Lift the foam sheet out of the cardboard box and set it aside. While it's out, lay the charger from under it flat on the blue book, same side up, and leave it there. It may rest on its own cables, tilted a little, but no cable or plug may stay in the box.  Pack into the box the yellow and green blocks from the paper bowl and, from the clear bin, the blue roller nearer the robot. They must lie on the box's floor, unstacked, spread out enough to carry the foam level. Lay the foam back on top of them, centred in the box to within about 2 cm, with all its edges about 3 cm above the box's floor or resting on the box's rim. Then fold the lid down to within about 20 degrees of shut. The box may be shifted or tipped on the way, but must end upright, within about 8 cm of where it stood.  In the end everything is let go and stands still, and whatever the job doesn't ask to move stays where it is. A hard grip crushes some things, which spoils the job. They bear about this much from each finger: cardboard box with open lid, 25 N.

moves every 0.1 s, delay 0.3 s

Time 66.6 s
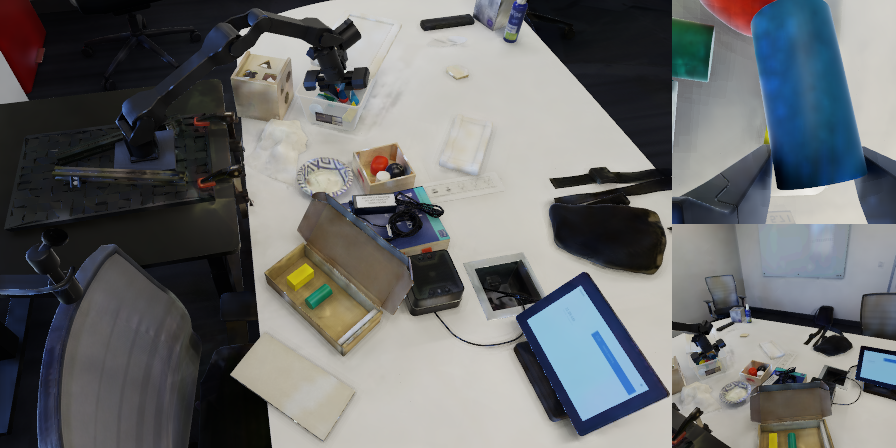C552 R507738553529594517594475476030

R491480469500504502500
R488489464499505502500
R483496453499507503500
R480500445499509504500
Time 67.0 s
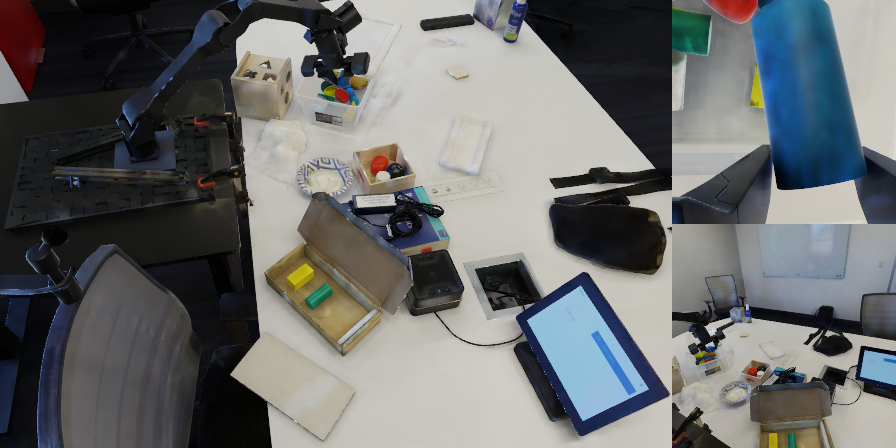C552 R506725548529594517594476474030

R477501438498510505500
R475501433498510505500
R474501432498510505500
R475501432499510505500
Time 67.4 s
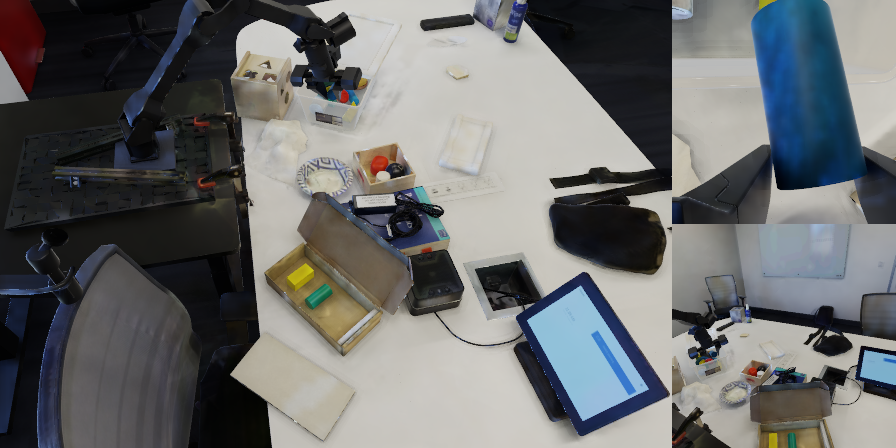C552 R498723527524596513592481465030

R475501433498510505500
R474501432498510505500
R474501432498510505500
R474501432498510505500
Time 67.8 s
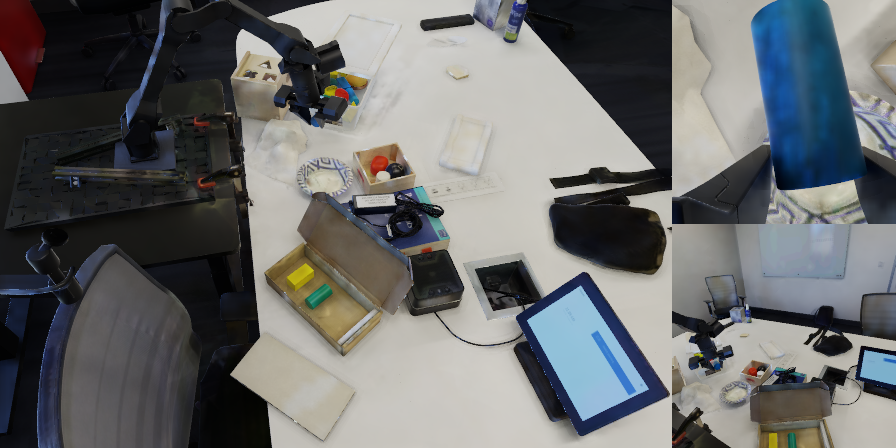C552 R487724500517598507587488452030

R473501432498510506500
R474500432498510505500
R477500434497510504500
R481500437497509504500
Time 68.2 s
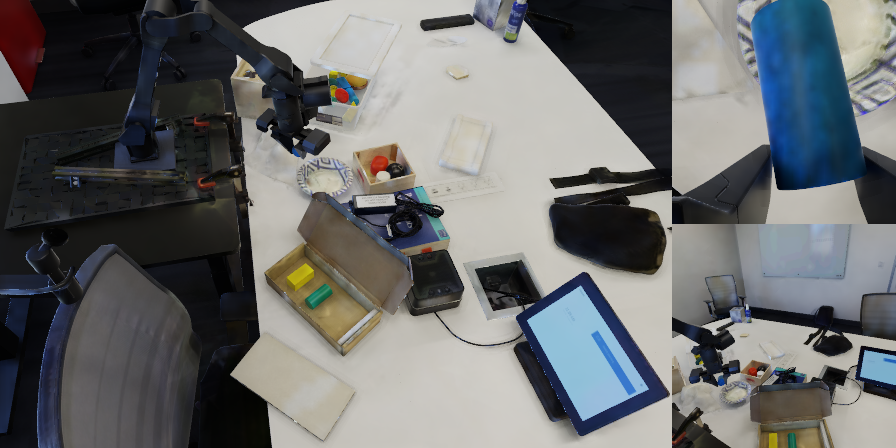C552 R475724473510599504580494441030

R492499438497507503500
R502499437497506501500
R516499438497504498500
R525499441496502497500
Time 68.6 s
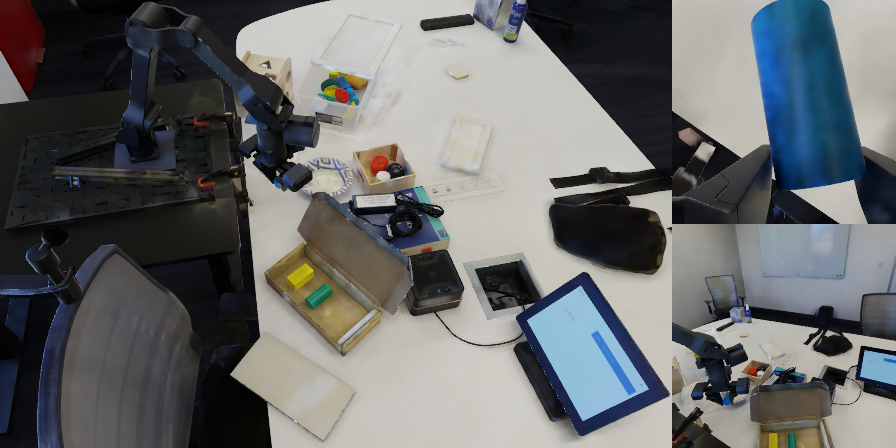C552 R467725451503600501573498432030

R534498441496500496500
R539497439496500496500
R541496439496500495500
R540497440495500495500
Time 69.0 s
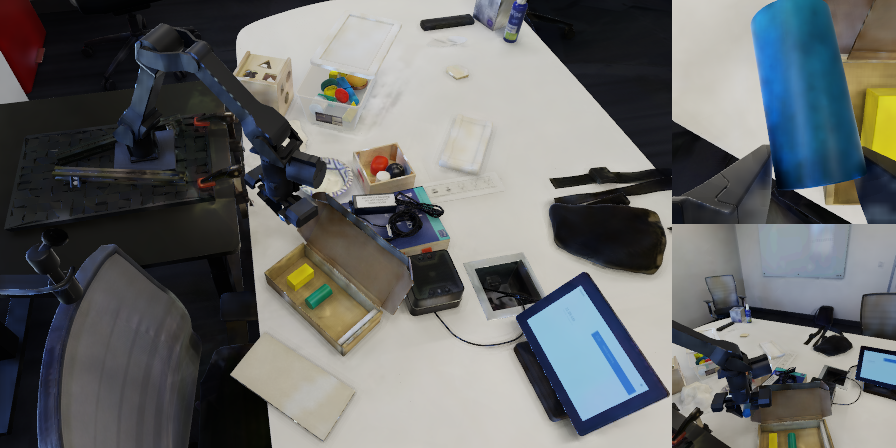C552 R473727425504600498569496428030

R532497453496500496500
R524497463497500497500
R513496481
R504495492
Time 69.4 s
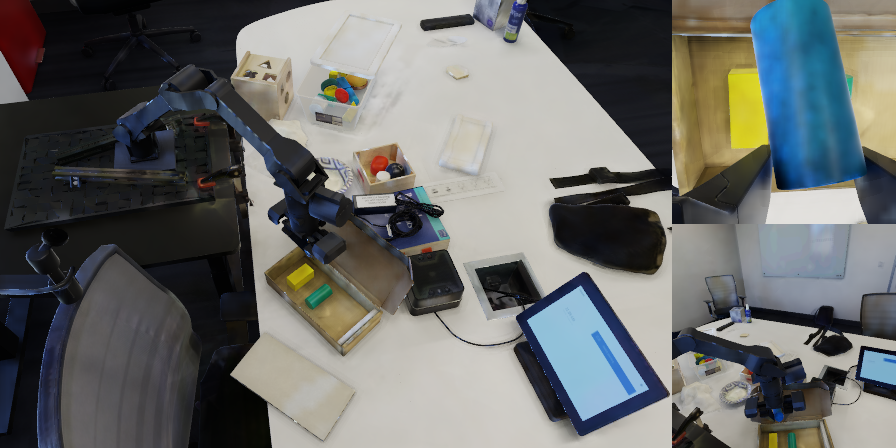C552 R488728402509599493569489428030

R500496498
R501497498
R501496498
R501496498
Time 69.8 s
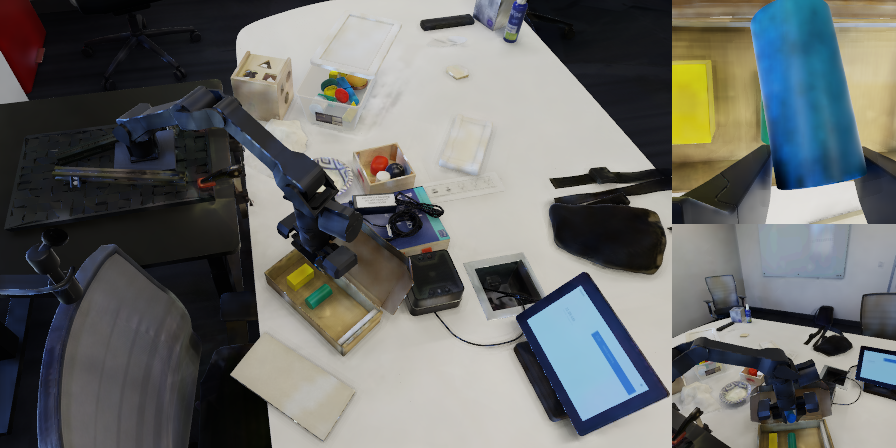C552 R492729396511599492568487428030

R501497499
R500498499
hold
hold
hold
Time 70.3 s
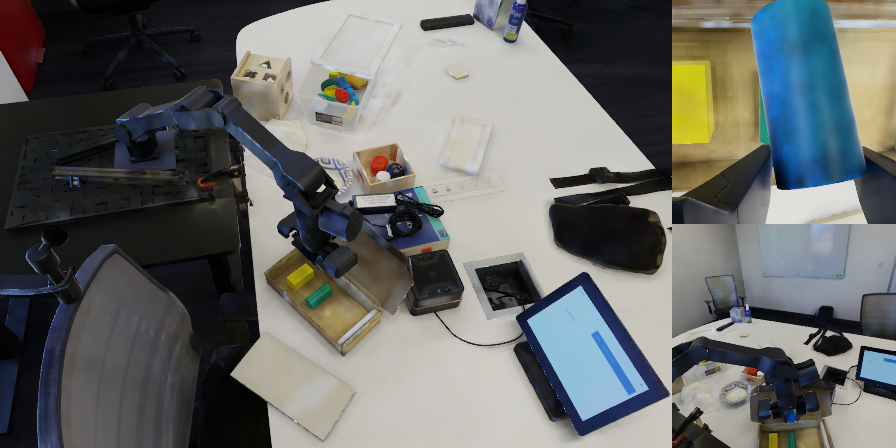C552 R492728395511599492568487428030

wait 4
R504511491502502495500
R507522480503504491500
R509531473505506488500
R511534471506506486500
R511530473505505487500
R509526475504505488500
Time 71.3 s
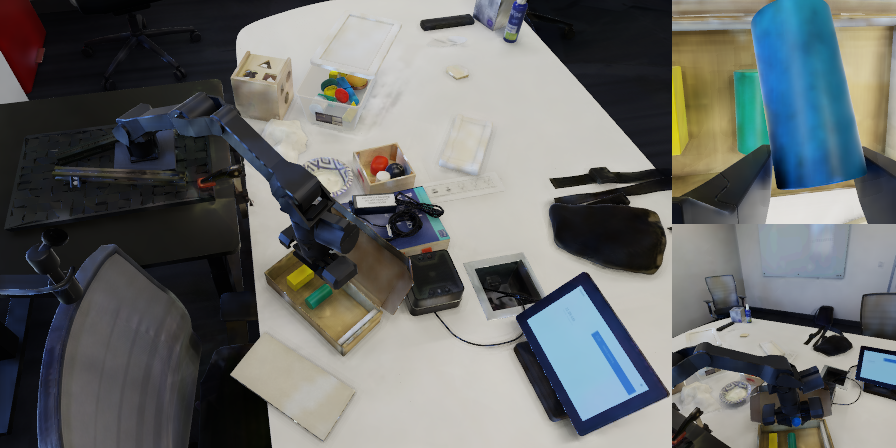C552 R494733390519598494565483426030

R507524482503504492500
R506523488502503494500
R504521494501501497500
R502521498
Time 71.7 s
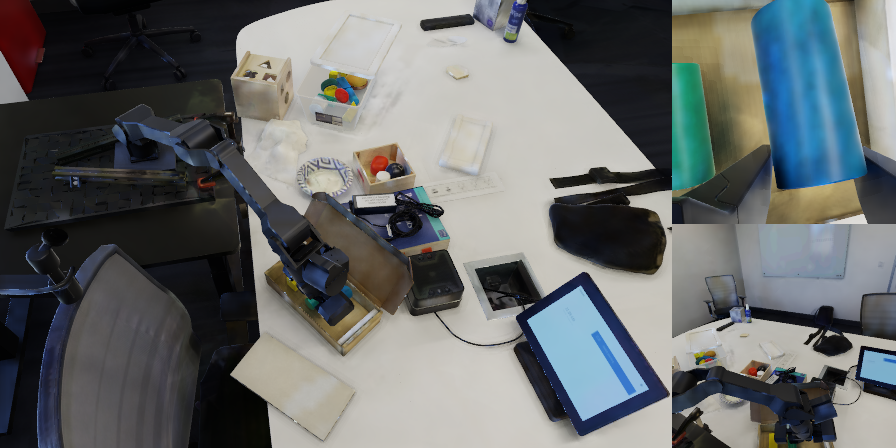C552 R497746380534594498555478420030

R500518500
R500515500
R500508500
R501503500
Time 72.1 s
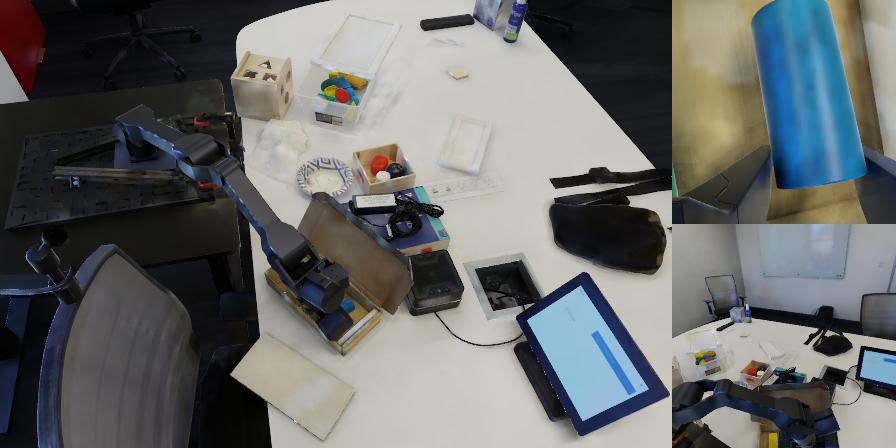C552 R498755378538593498553477418030

R500501501501500500514
R500500500500500499510
R500500500500501500505
R500500501
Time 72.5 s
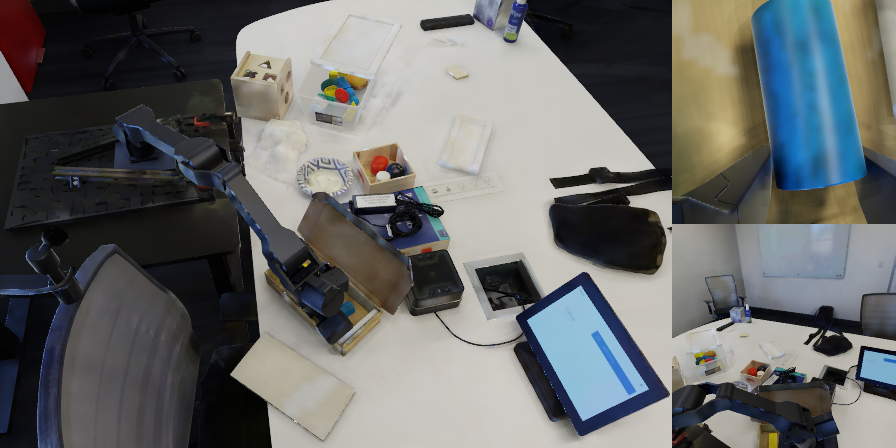C552 R498757378538593498552477418032

hold
hold
hold
hold
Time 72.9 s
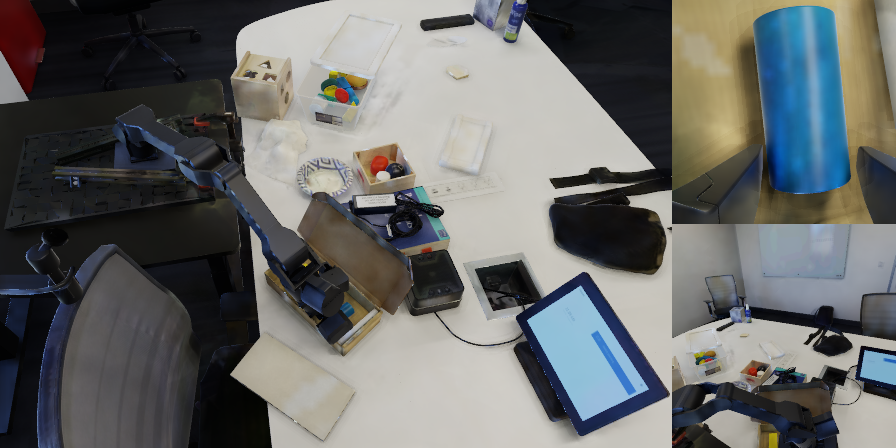C552 R498757378538592498552477418038

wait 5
R500484500
R499468500
R496458498
R492457497
R482466492
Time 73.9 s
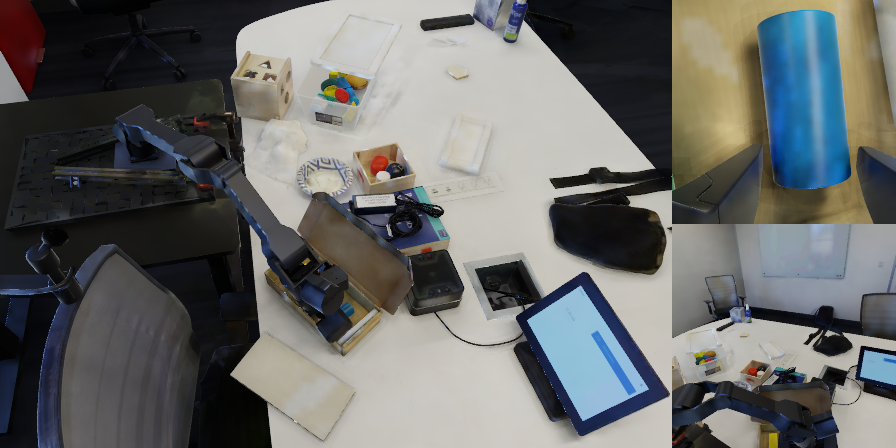C552 R498754378538593498552477418038

R474471488
R464481483499499500500
R459488481
R453499481493496499500
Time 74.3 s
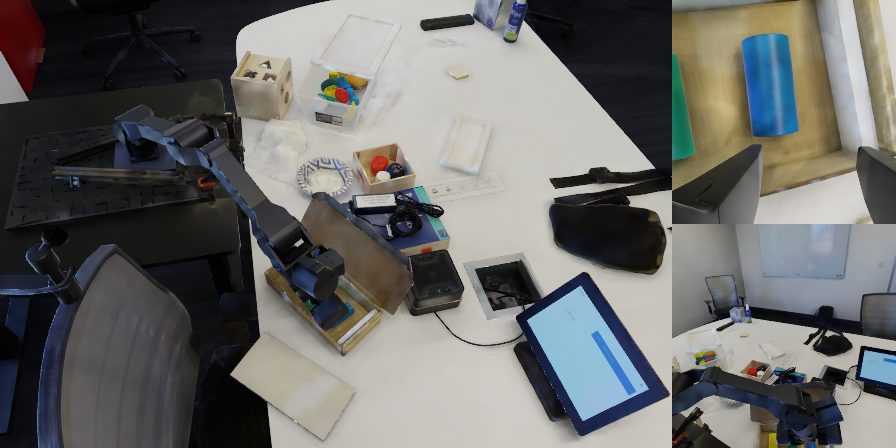C552 R494738376538592498552477418038

R450506483488493498500
R451516489482490496500
R452521492478489495500
R454525496475487494500
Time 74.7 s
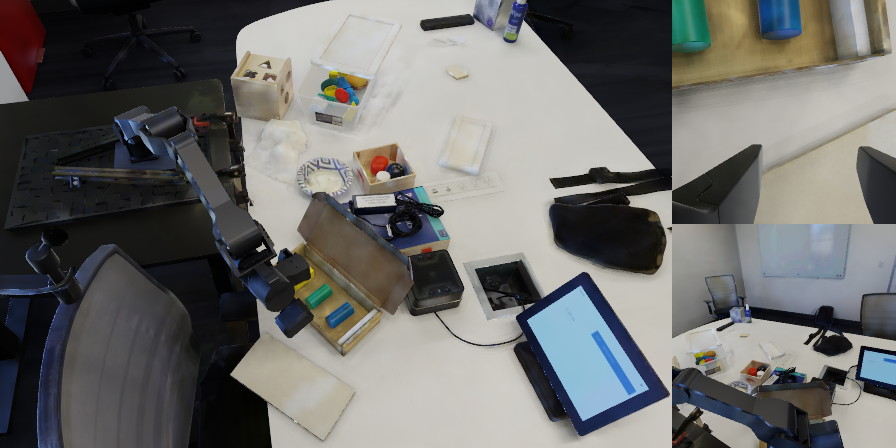C552 R477734368540592494554472421038

R454526498475487494500
R462522499478488495500
R469517498482490496500
R484509498491495498500
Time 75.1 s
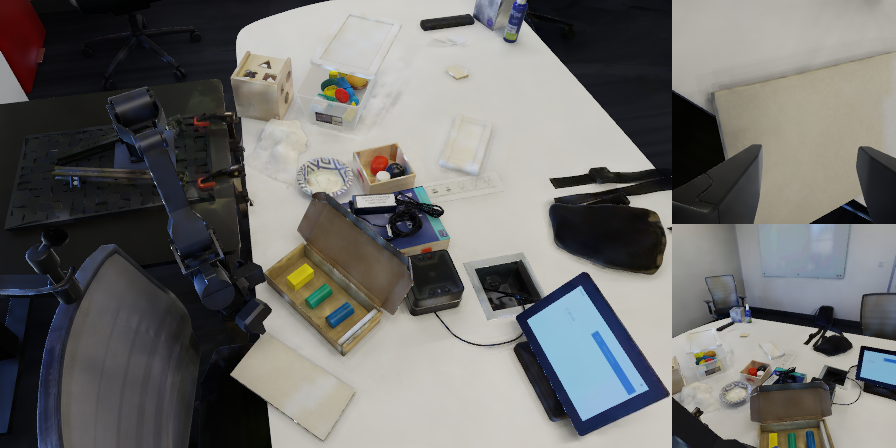C552 R458742366549583475562446443038

R495503500497499499500
hold
hold
hold
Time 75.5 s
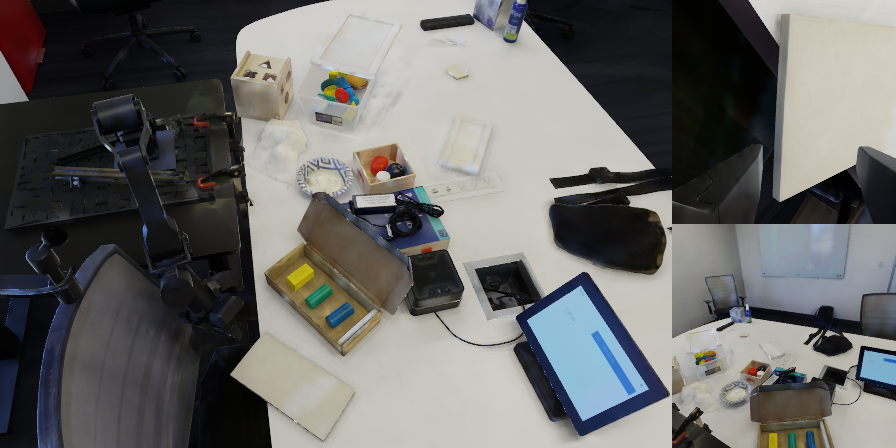C552 R448747365557574465564433462038

hold
R509512497
R518524493500502500500
R522528492
R521526492500503500500
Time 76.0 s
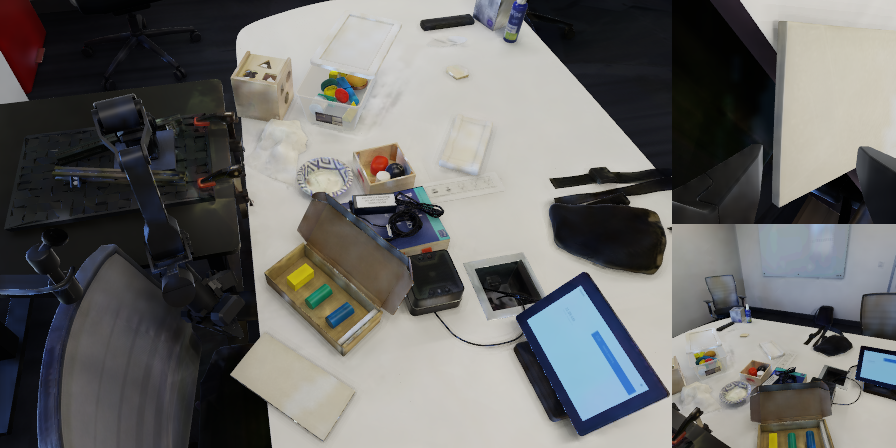C552 R449748365557574465563433462038

R516519491
R511515492
R506509496500500500495
R499506500500500500495
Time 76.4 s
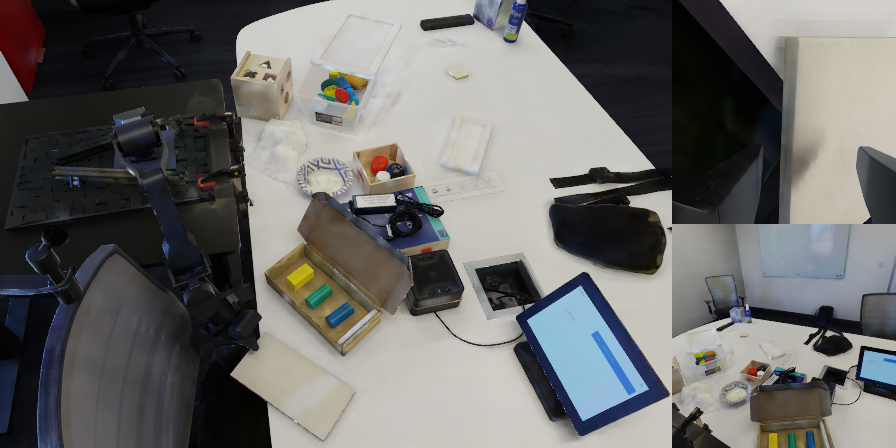C552 R455757363556574464563433460038

R498503501500500500492
hold
R500500500500500500492
R500500500500500500492
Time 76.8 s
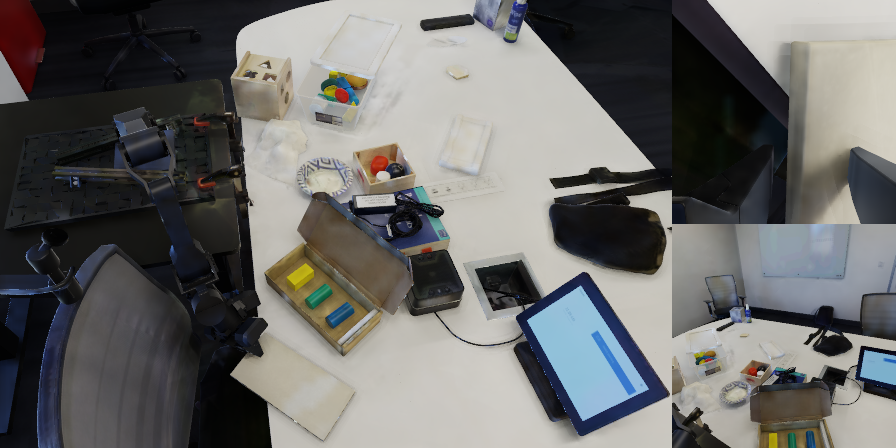C552 R458762361556574463562433459030

R500500500500499500492
R499501501500500500492
R500501501500500500495
R500501500500500500493
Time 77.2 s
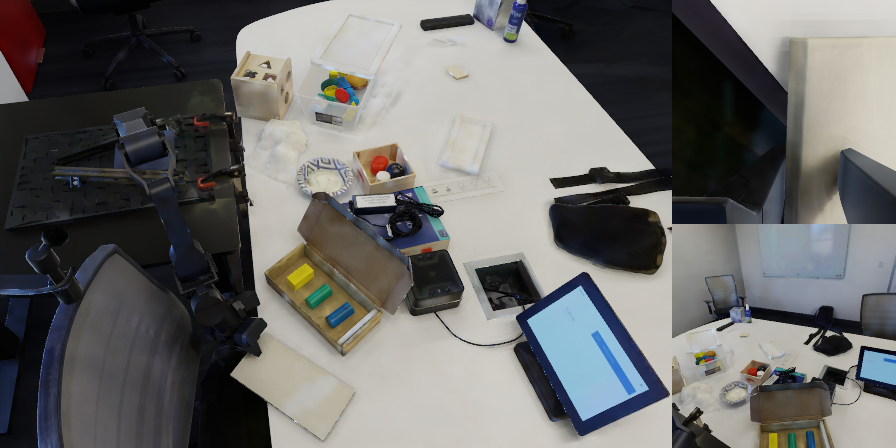C552 R458761361556574463562433460020

R500500499500500500493
R500500501501500500495
R500500501500500500494
R499500500500500500495
